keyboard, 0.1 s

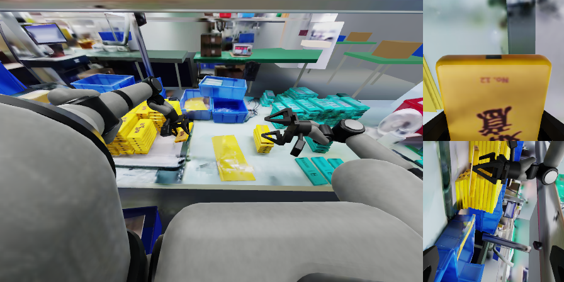R 211 289 356, -96 18 24, -21 -97 -11, 89. L -146 410 451, 33 94 -9, -94 34 10, 63. Base. Camera 519, 0 71 70, 100 0 0

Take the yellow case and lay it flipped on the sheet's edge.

R> a5 f2 w3 k3 q1 j1 x1 L> d1 r3 s4 k1 q1 l2 x41
